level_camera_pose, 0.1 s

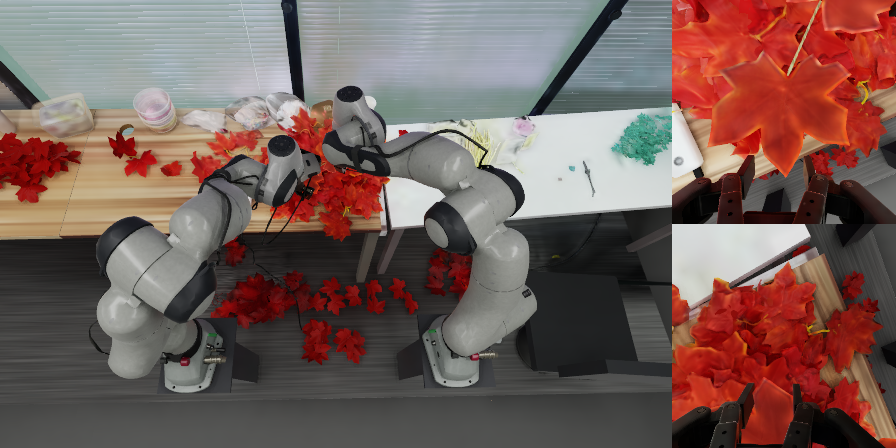R 53 1124 734, 0 100 0, -39 0 -92, 40. L -113 1136 626, 3 99 14, 92 3 -40, 51. Camera 1323, 2 91 41, 100 -2 0
R513781434500600500461500408040 L472784406503599514592503460051

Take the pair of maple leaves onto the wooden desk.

R513781434500600500461500408022 L474783410505599515591502459052
